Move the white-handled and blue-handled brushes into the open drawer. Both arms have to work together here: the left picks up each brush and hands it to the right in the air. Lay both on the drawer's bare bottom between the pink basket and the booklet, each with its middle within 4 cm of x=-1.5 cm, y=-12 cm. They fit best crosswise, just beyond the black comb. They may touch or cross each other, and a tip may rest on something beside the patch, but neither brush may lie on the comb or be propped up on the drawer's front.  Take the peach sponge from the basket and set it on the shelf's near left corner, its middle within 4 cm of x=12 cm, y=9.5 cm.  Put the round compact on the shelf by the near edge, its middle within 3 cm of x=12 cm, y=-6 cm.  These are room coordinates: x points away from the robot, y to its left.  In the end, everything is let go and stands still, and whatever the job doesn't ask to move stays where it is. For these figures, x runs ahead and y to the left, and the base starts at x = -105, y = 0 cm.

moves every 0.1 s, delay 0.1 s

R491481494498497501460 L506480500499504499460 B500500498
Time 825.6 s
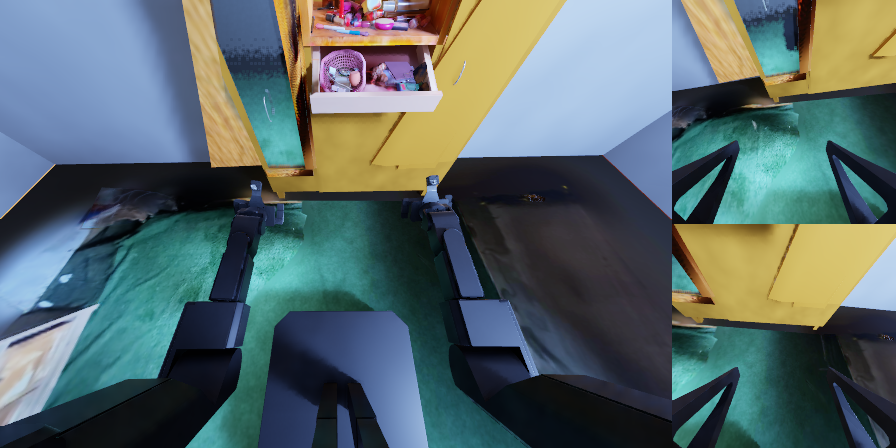C560 R573630349508555583599486500099e580606232 L439634347491557581599517499099e432605231

R484461489497495501460 L513459499497509498460
R479441490502494501460 L513438503501511499460
R479441488501494501469 L512433506502511500464
R480443486500494501486 L516435506502511499480
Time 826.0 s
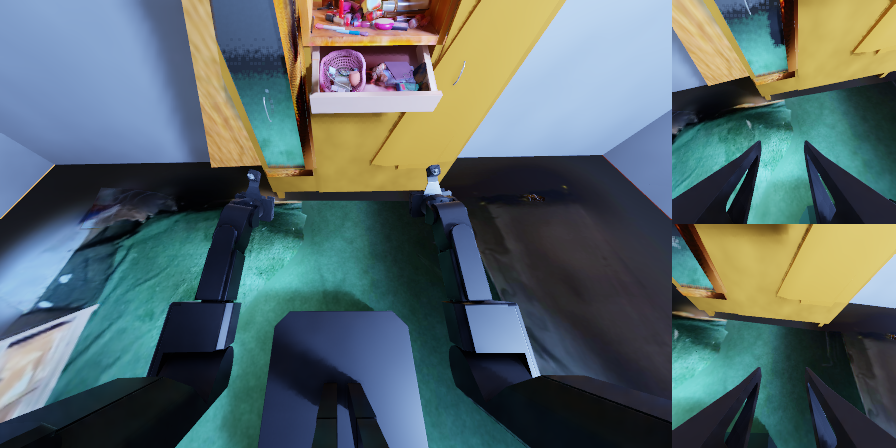C560 R566618345502562579599488507043e580606233 L444622346502563577598514487041e428604233

R480442488501493501500 L517437505502511498494
R480439490502493502500 L517439503501511498500
R480439491502494501500 L515439504501510499500
R480440490502494501500 L515438503501510499500
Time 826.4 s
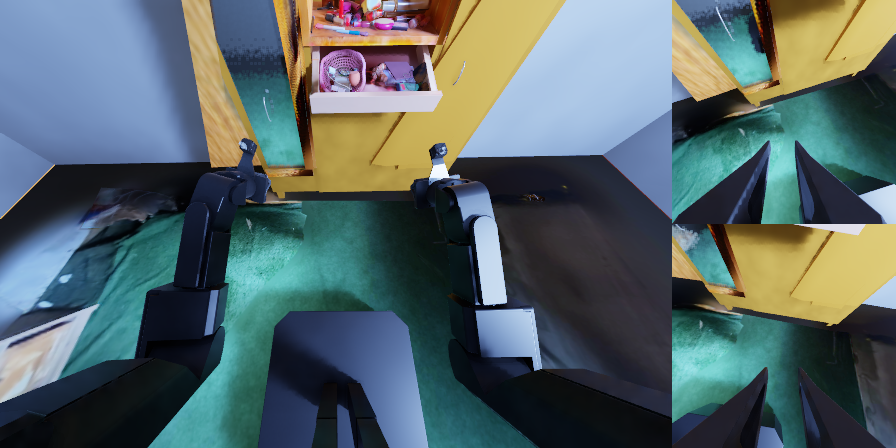C560 R558599338493567574598491517034e580605237 L450601346515566574595509472027e423601242

R477441489502493502500 L515439502501511499500
R477442489502494502500 L515440502501511499500
R476443489501493503500 L515442502501511500500e477473540
R473443488501493504500e631388588 L517442502501511500500e473467541
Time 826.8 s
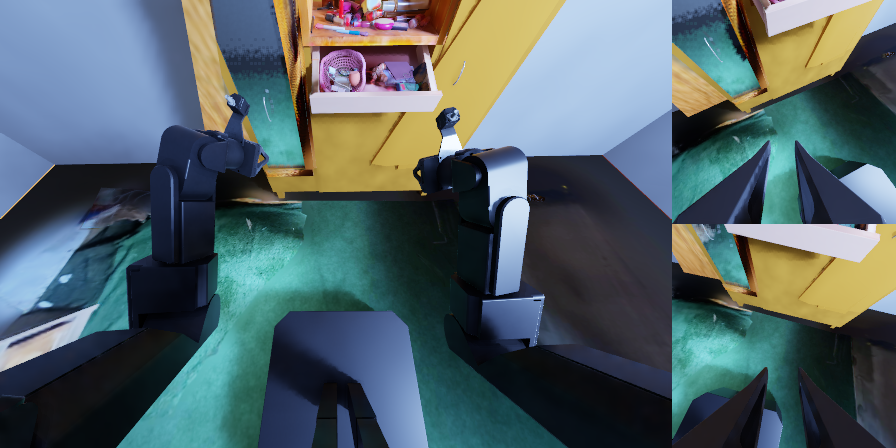C560 R549578334484569570597498525034e585598251 L456579346529567568590504457027e419594255

R490447484500491490500e625350596 L512445500500511502500
R484446481499490493500e567353583 L516444500500511499500
R476446479499489497500e524375564 L517446499499511500500e456436537
R479446483501491497500 L510447499499511503500e457429533
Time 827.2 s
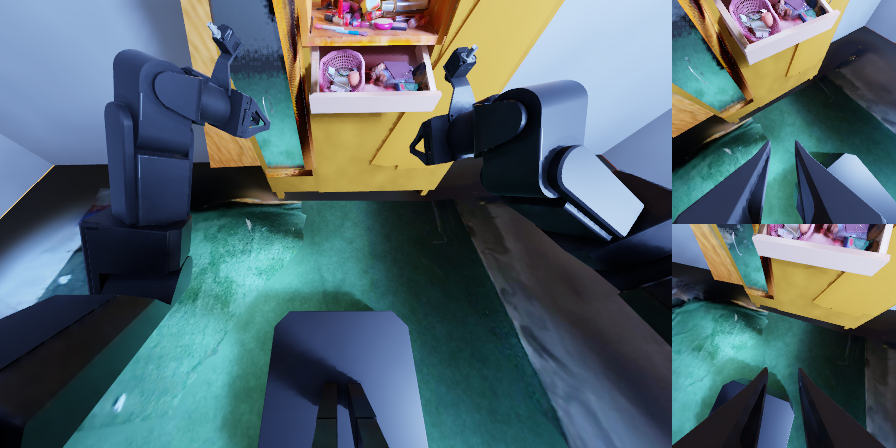C560 R541558329477572565594500533034e617554281 L463557346542568560583499444027e408579270

R480453484499492500500 L511447499500511503500
R485471490501494500500 L509470501500506502500
R492487497503498501500e496483506 L504493502e496487506
R495504496 L501508500e497497499
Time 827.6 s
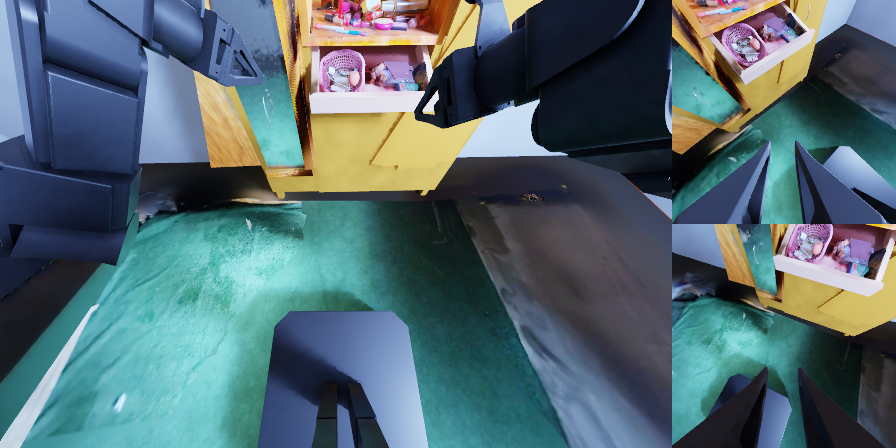C560 R536542325473572563592499539034e617527292 L467539346547568557576501435027e398558280

R496501497 L499506499
R497497498 L500503499
R497498498 L500503499
R497499499 L501502500
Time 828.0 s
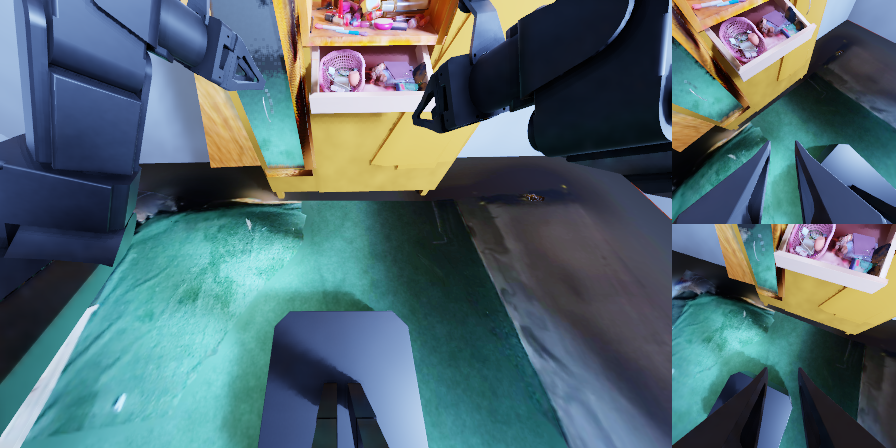C560 R536543324473573562592500540034e617526292 L467540346547569555576501435027e397558280

R497499500 L500502500
hold
hold
hold
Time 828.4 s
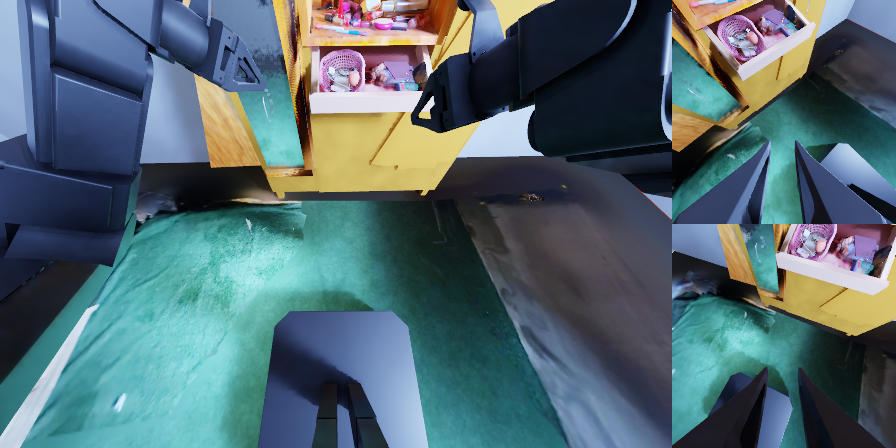C560 R535542324472573563591500540034e617526293 L467541346547569555576500435027e398558280

B503497502
B507493503
B511490504
B513487504
B515486505
B515486505
B515486505
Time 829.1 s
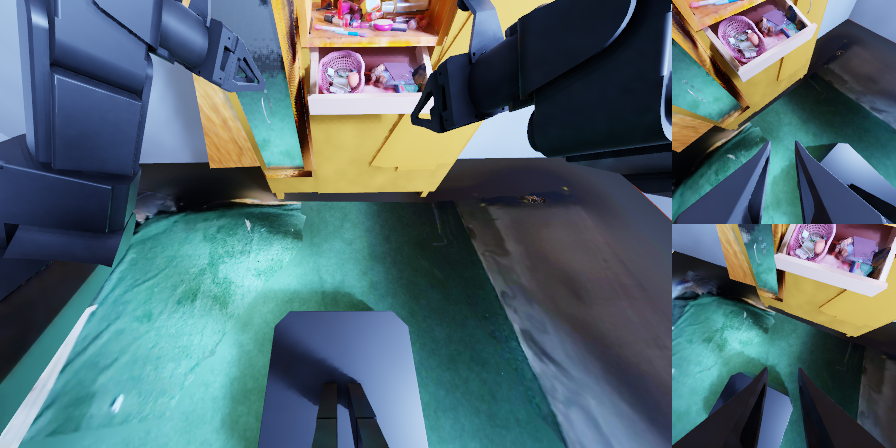C560 R533543324472573562591500541034e615526293 L464541346547569555576500435027e395558280

B515486505
B515486505
B515486505
B515485505
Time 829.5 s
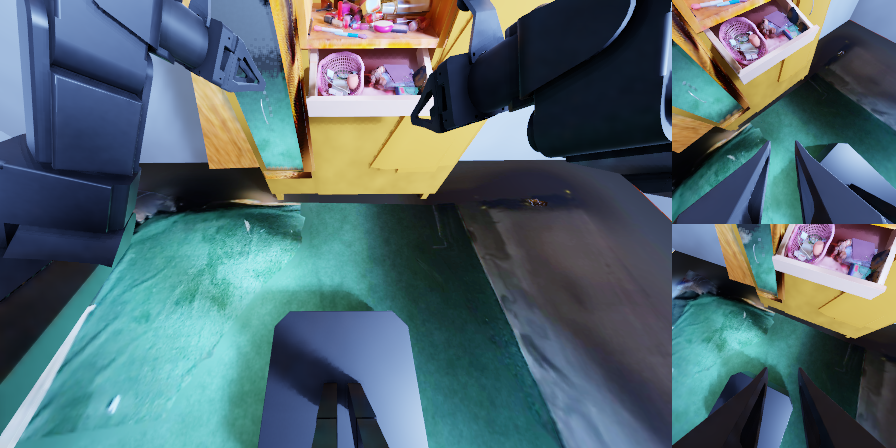C560 R533542324471573562591500542034e616525294 L465540345546569555577500436027e396557278

B515485505
B515485505
B516486505
B516486505
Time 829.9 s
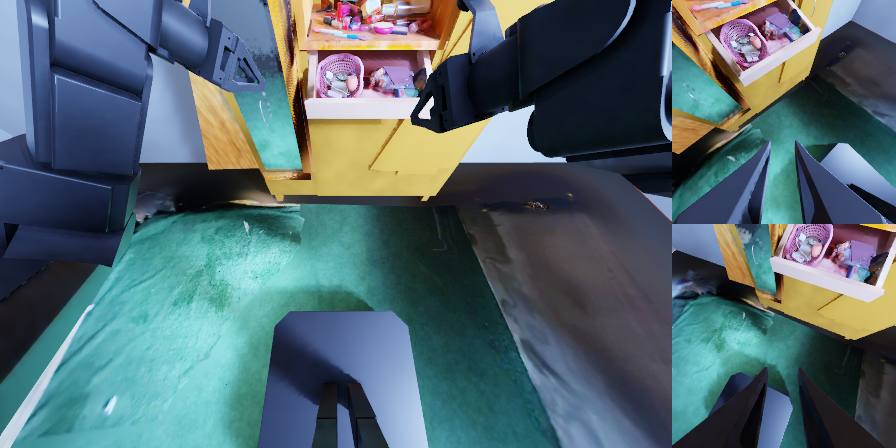C560 R534544331472573562591500541034e616528300 L466542352546569555576500435027e397559286

B516486505
B515486505
B515486505
B515486505
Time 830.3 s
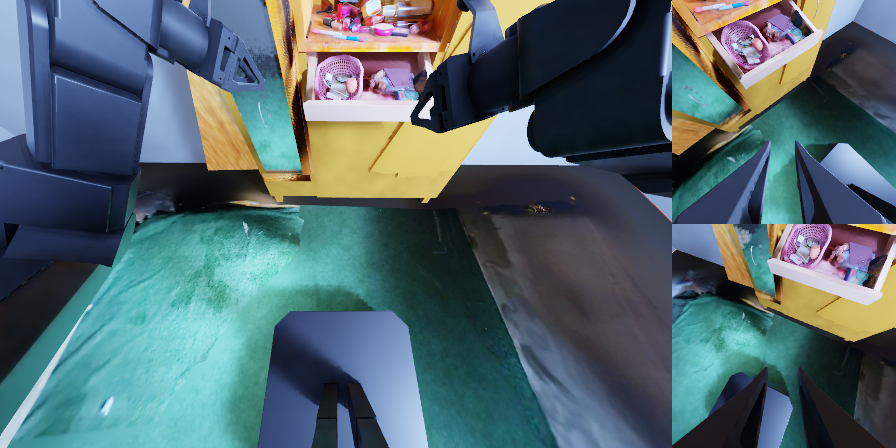C560 R533542324472573562591500541034e615525293 L465540345546569555576500435027e396557279

B515486505
B515485505
B515485505
B515485505
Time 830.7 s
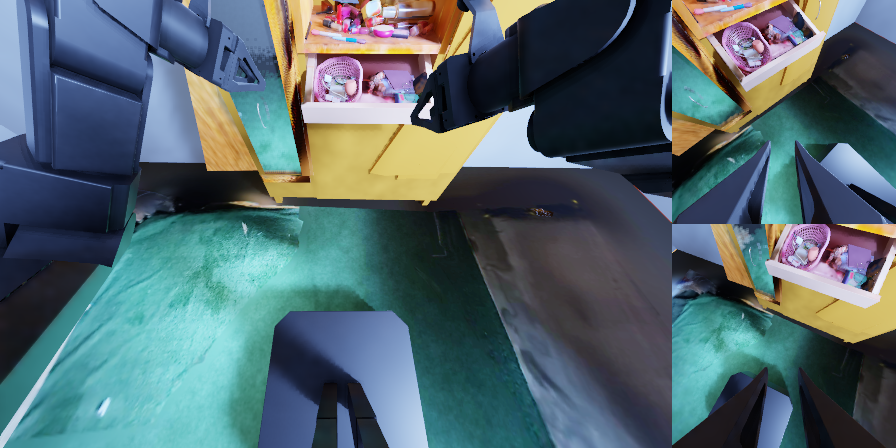C560 R538545325472573562591500541034e621529294 L470544347546569555576500435027e401560281

B515486505
B515486505
B515486505
B515486505
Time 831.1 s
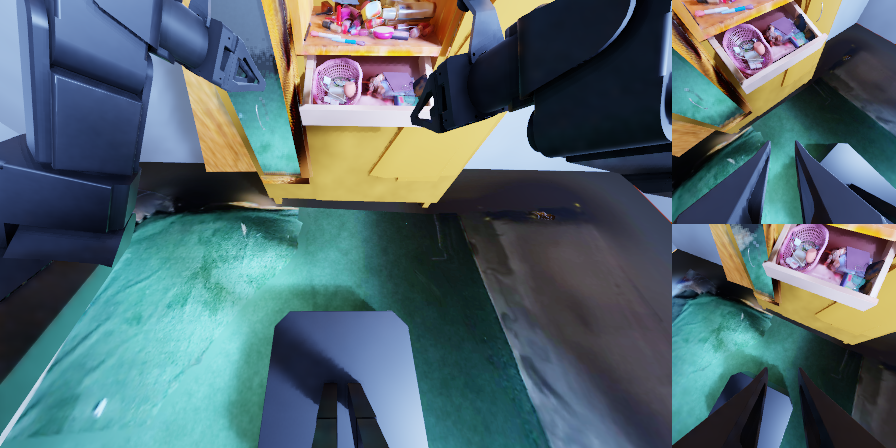C560 R534542324472573562591500542034e616526294 L466541346546569555577500436027e397557279

B515486505
B515486505
B515485505
B515485505
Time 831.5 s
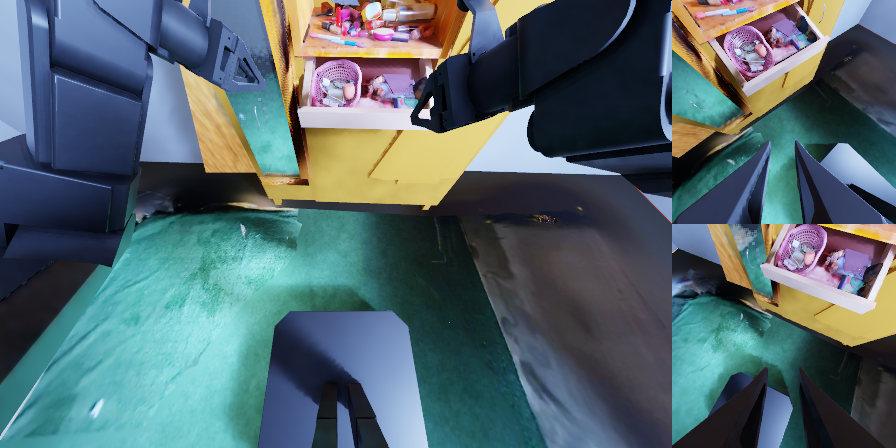C560 R536544325472573562591500541034e618527294 L467542347547569555576500435027e398559280

B515485505
B515486505
B515486505
B515486505
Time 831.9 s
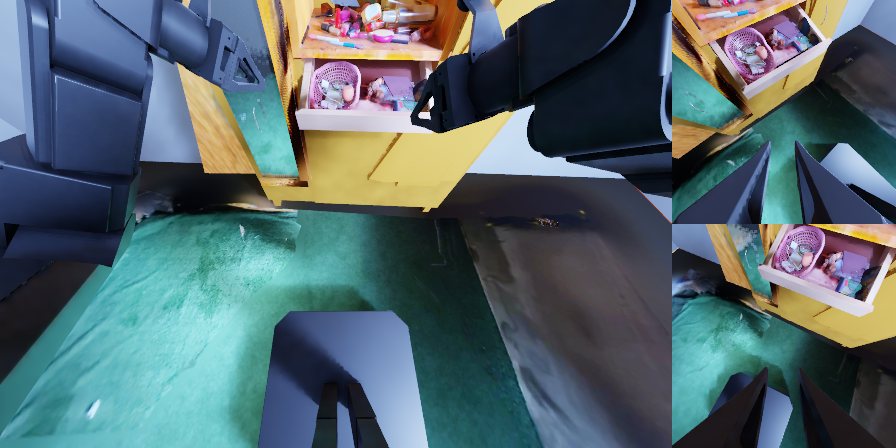C560 R536543320472573563591500540034e618527289 L468542342547569555576500435027e399558276

B515486505
B515486505
B516485506
B516485505
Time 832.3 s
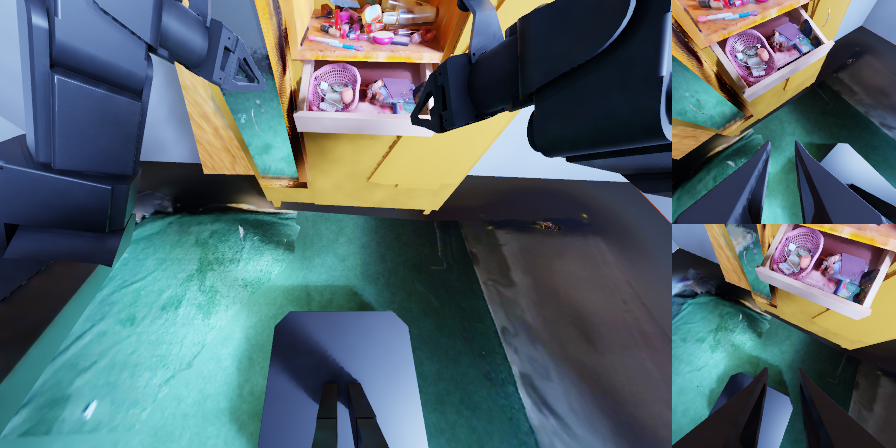C560 R535544323472573563591500540034e616527291 L467542345547569555576500435027e397559279

B516485505
B515485505
B515486505
B515486505
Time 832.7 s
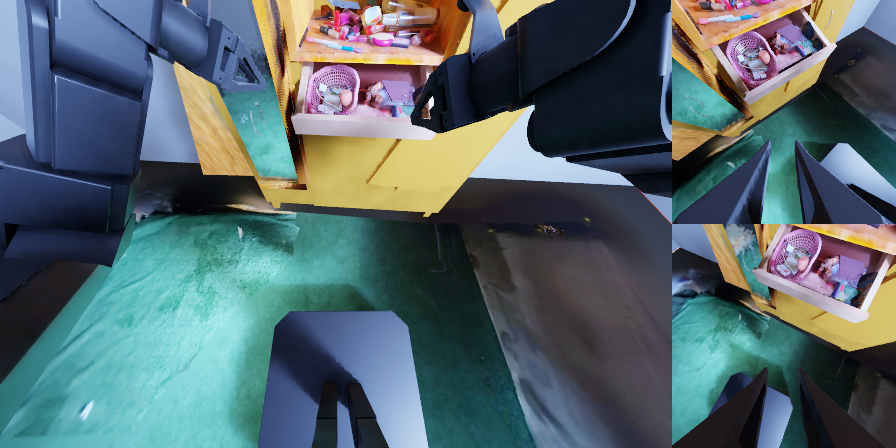C560 R535543324472573562591500541034e617526294 L467541346546569555576500435027e398558280

B515486505
B515486505
B515486505
B515486505
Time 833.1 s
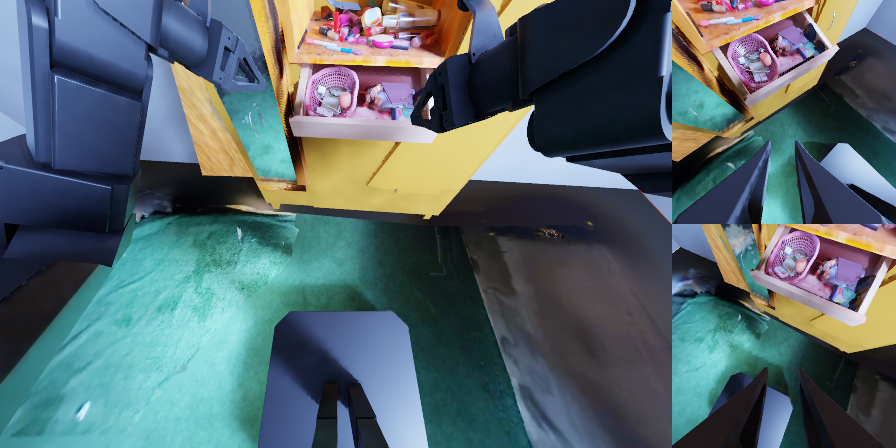C560 R535543324472573563591500541034e617527293 L467542346547569555576500435027e398558280

B515486505
B515485505
B515485505
B515485505
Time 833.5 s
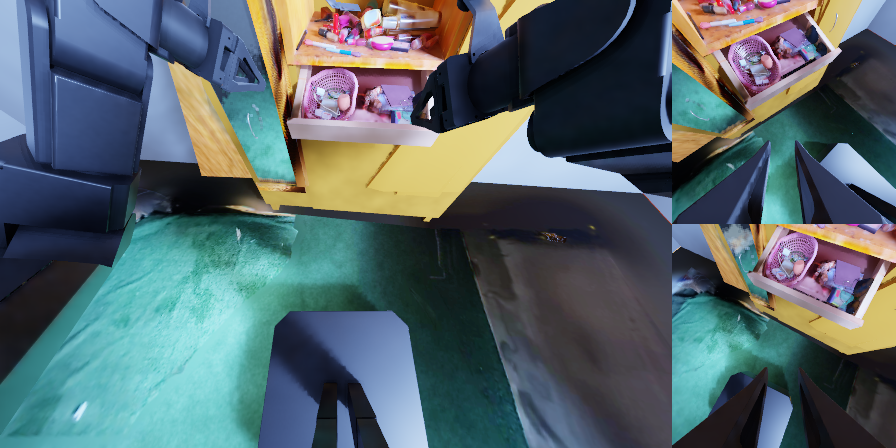C560 R533542324472573562591500541034e615525293 L465540346547569555576500435027e396557280

B515485505
B515486505
B515486505
B515486505
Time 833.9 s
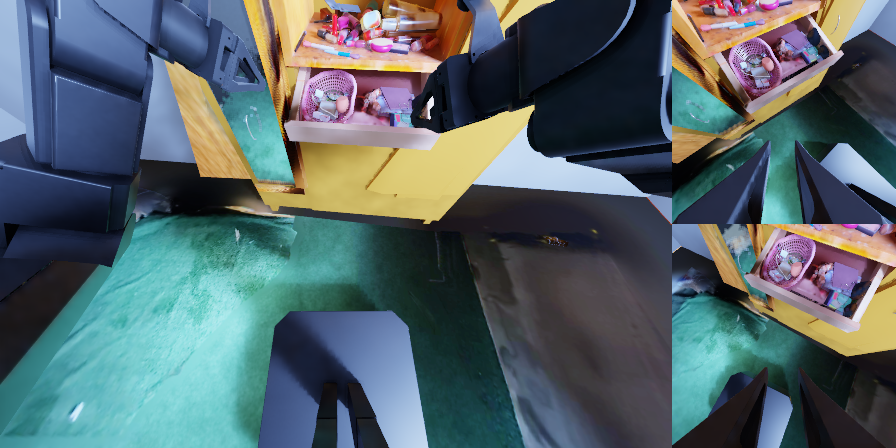C560 R533544325472573562591500541034e615527294 L465542346546569555576500435027e396559280

B515486506
B515486506
B515486505
B515485505
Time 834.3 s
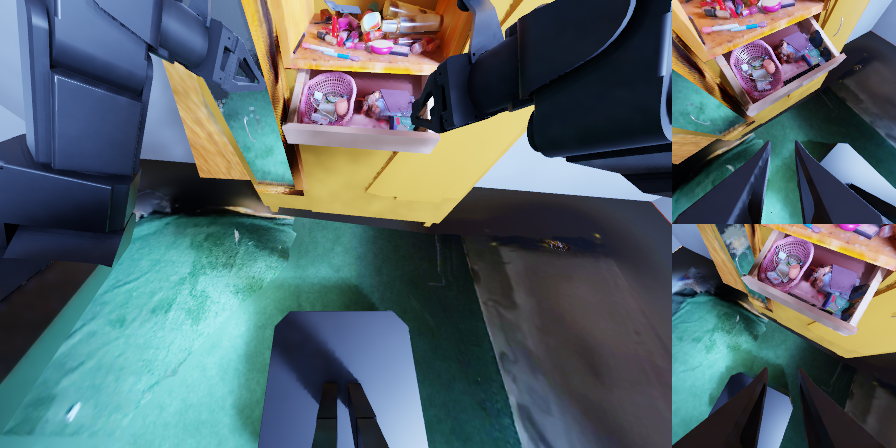C560 R532541322472573562591500542034e615524292 L464539344546569555576500436027e395556277

B515485505
B515485505
B515485505
B515486505
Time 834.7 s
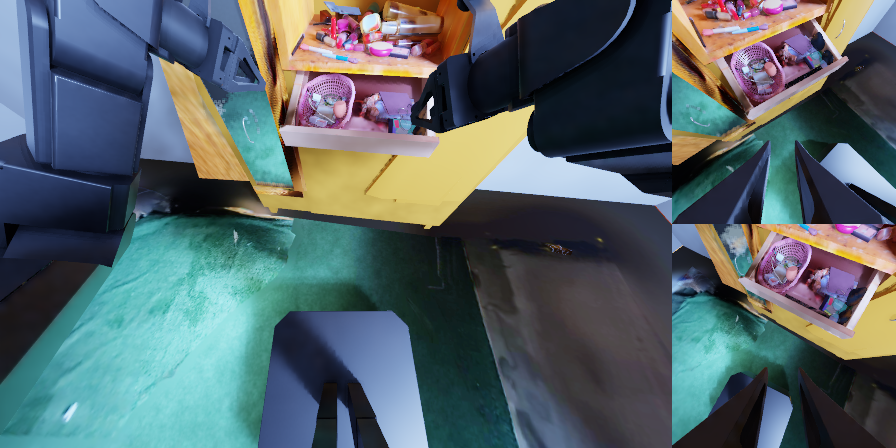C560 R536543324472573562591500541034e618526293 L467541345546569555576500435027e398558279

B515486505
B515486505
B515486505
B515486505
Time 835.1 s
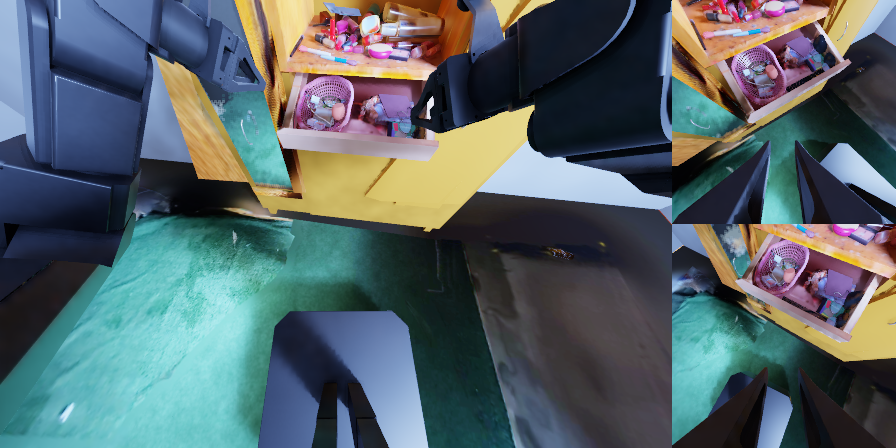C560 R534545322473573563592500540034e615528291 L466543345547569555576500434027e396560279

B515485505
B515485505
B515485505
B515485505
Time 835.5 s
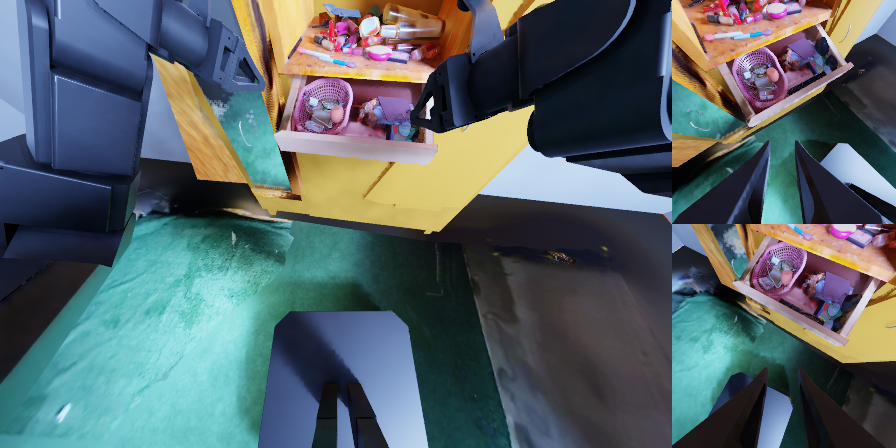C560 R535545324472573562591500541034e617528293 L467543346547569555576500435027e397560280

B515486505
B515486505
B515486505
B515486505
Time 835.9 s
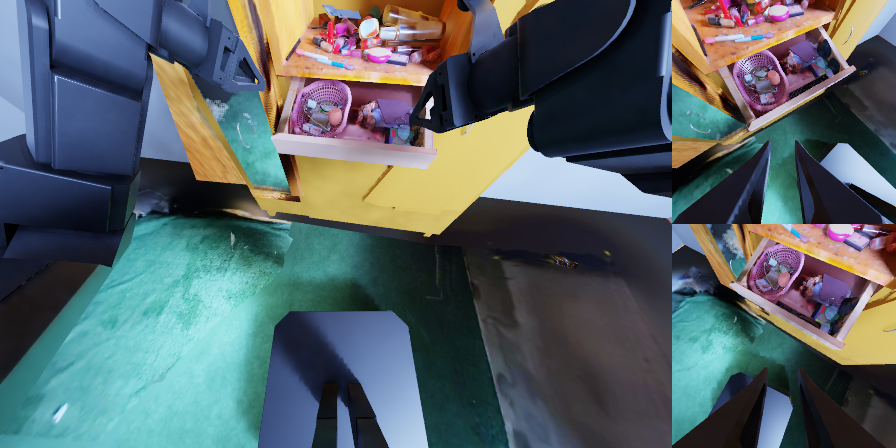C560 R532545323472573563591500540034e614529292 L464544346547569555576500435027e394560280

B515486505
B515485505
B515485505
B515485505
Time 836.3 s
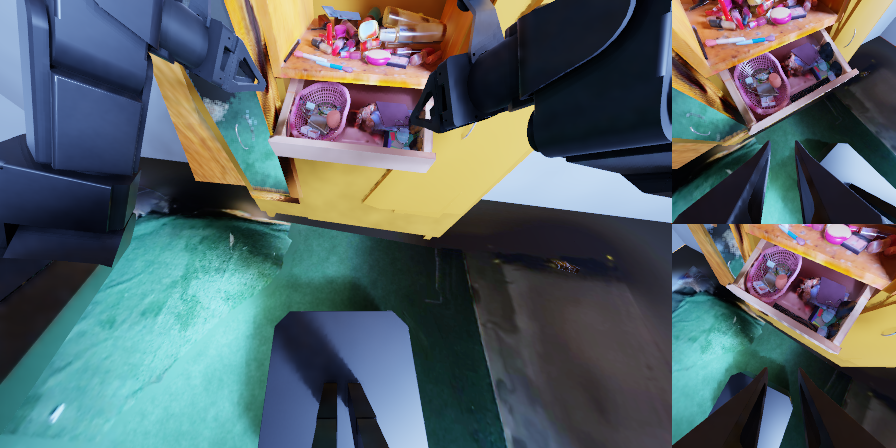C560 R535544323471573562591500542034e618528293 L467543344546569555577500436027e398559277

B515485505
B515486505
B515486505
B515486505
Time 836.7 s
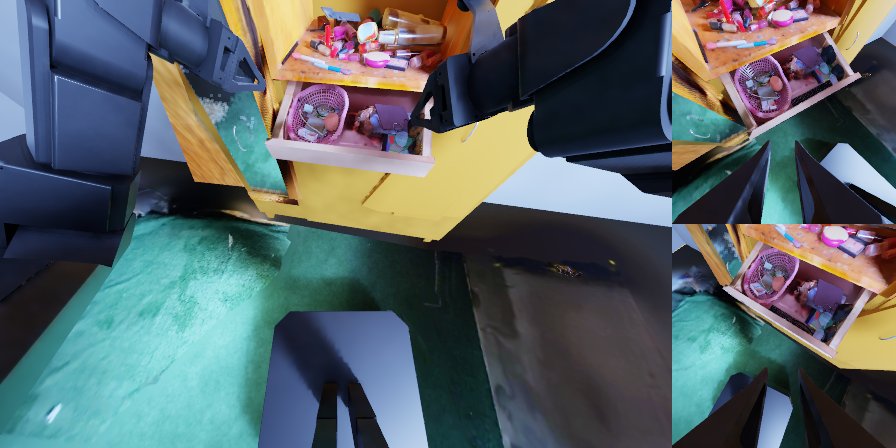C560 R535542324472573562591500541034e617525294 L467540345546569555576500435027e398557279

B515486505
B515486505
B515485506
B515485506
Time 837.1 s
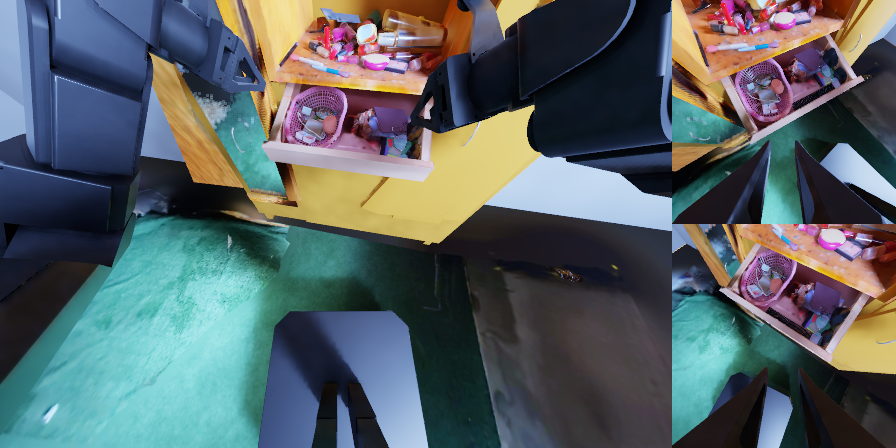C560 R536540320472573562591500541034e618523289 L468538341546569555576500435027e399555275

B515485505
B515485505
B515486505
B515486505
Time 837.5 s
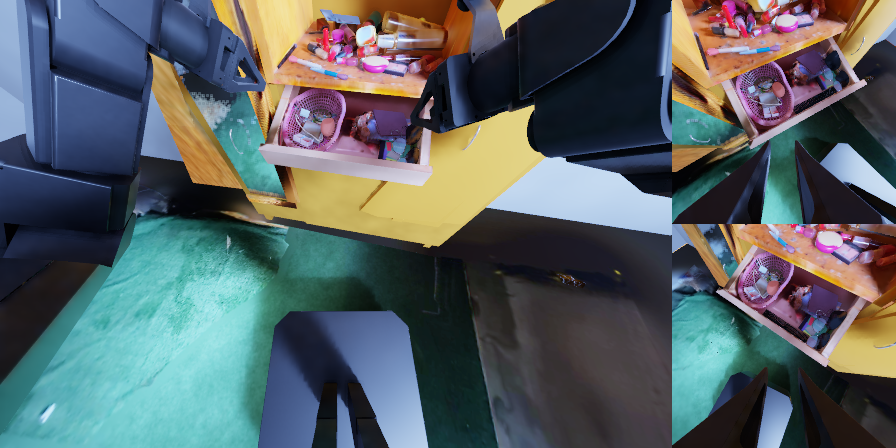C560 R536540323471573562591500542034e618523293 L468538344546569555577500436027e399555277

B515486505
B515486505
B515485505
B515485505
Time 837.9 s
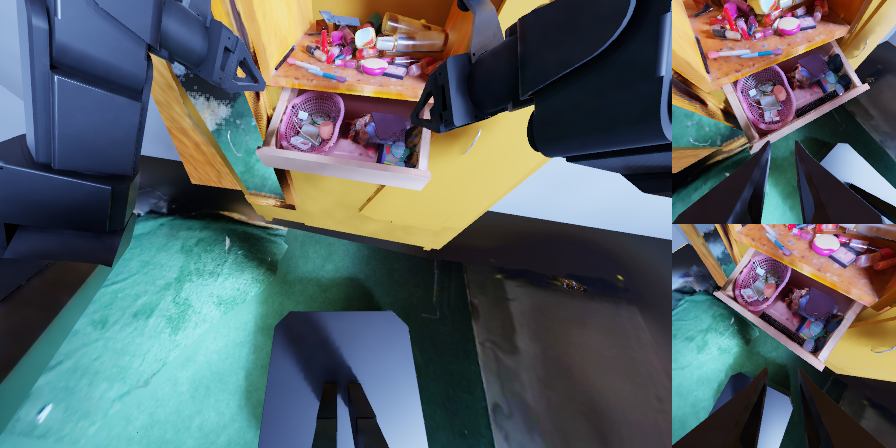C560 R535543322473573563592500540034e617526291 L467541345547569554575500434027e397558279

B515485505
B515485505
B515486505
B515486505
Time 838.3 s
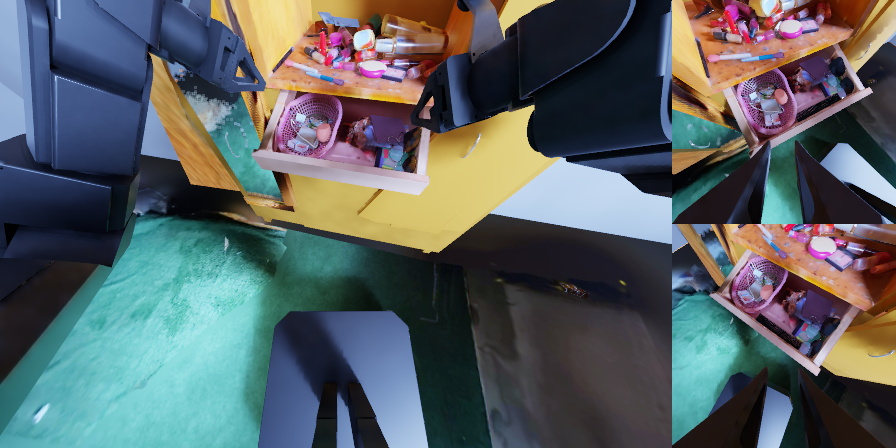C560 R534545325472573563591500541034e616528294 L466543347547569555576500435027e396560281

B515486505
B515486505
B515485505
B515485505
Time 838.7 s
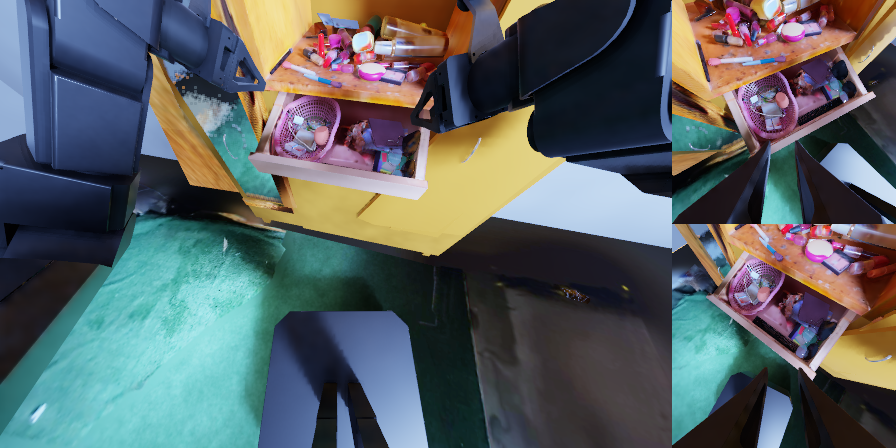C560 R535543325472573563591500541034e617527294 L467542347547569555576500435027e397558281

B515485505
B515485505
B515486505
B514486505
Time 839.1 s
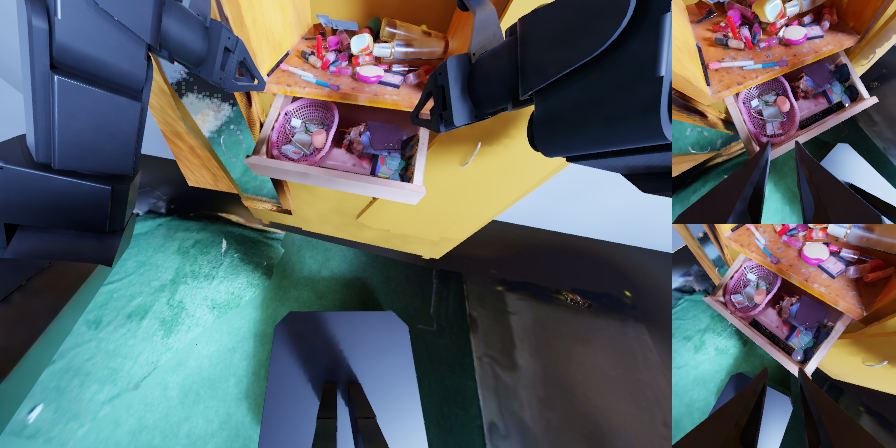C560 R536544325472573562591500541034e618528294 L468543347547569555576500435027e399559280

B514486505
B514486505
B515486505
B515485505
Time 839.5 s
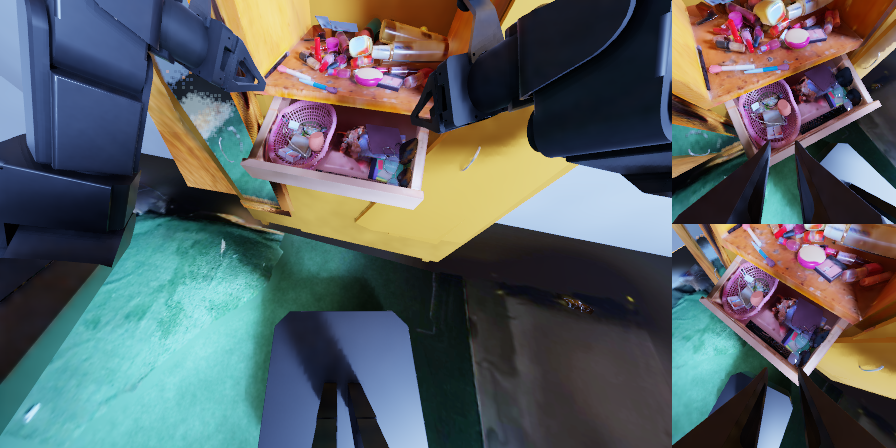C560 R534543325471573562591500542034e616526295 L466541346546569555577500436027e397558280

B515485505
B515485505
B515485505
B515486505
